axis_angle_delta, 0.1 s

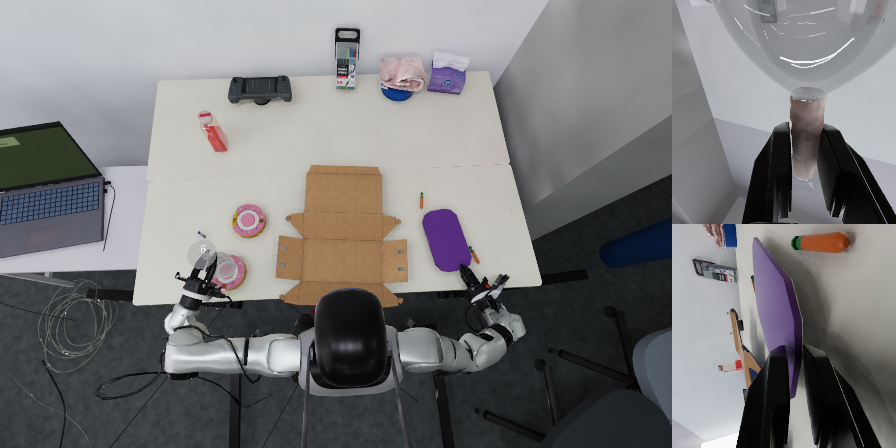R 201 -353 21, 90 31 -31, -29 -11 -95, 8. L 232 326 190, 93 -36 7, 36 93 0, 14. Camera 34 27 1016, 31 -1 -95, -4 -100 0

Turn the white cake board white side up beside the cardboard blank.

right position: -0.2 0.0 -0.1; rotation: 0.00 0.99 -0.10 0.7; gripper: 0.0
left position: -0.2 0.2 -1.2; rotation: 0.43 0.87 0.25 0.9; gripper: 0.0
